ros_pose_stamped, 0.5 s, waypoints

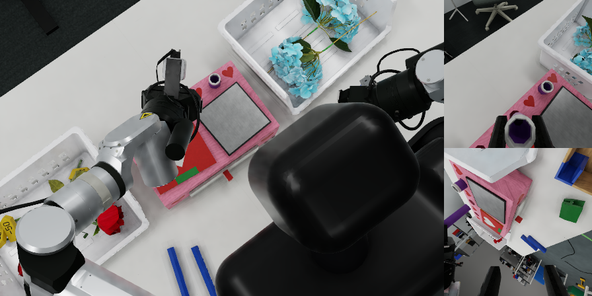R 175 -234 222, 28 67 -68, -81 -22 -55, 48. L 434 -4 234, 46 -48 -75, -69 -72 4, 28. Camera 104 121 1354, 15 -11 -98, -60 -80 0
right_pose: {position: {x: 0.1749, y: -0.2340, z: 0.2224}, orientation: {x: -0.779, y: 0.485, z: 0.065, w: 0.392}}
right_gripper: {position: 0.0477}
left_pose: {position: {x: 0.4339, y: -0.0036, z: 0.2338}, orientation: {x: 0.870, y: -0.342, z: 0.323, w: 0.148}}
left_gripper: {position: 0.0277}

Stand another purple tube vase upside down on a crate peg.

right_pose: {position: {x: 0.2124, y: -0.1993, z: 0.2564}, orientation: {x: -0.759, y: 0.314, z: -0.024, w: 0.569}}
right_gripper: {position: 0.0476}
left_pose: {position: {x: 0.3973, y: -0.0134, z: 0.2786}, orientation: {x: 0.903, y: -0.162, z: 0.214, w: 0.336}}
left_gripper: {position: 0.0000}
